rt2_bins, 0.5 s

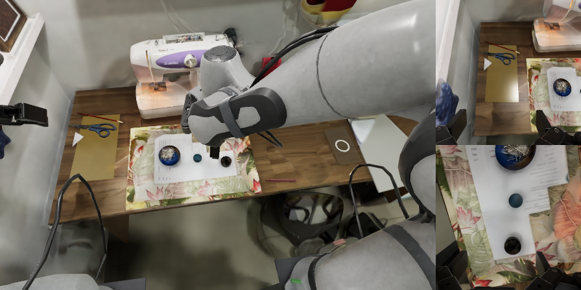R 415 -65 141, 0 0 -100, 98 -20 0, 88. L 352 354 392, 48 -2 -88, -2 -100 1, 88. Camera -18 6 817, 54 -9 -84, -13 -99 3

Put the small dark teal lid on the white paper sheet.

0 128 128 128 128 128 128 0 128 128 128 128 128 128 0
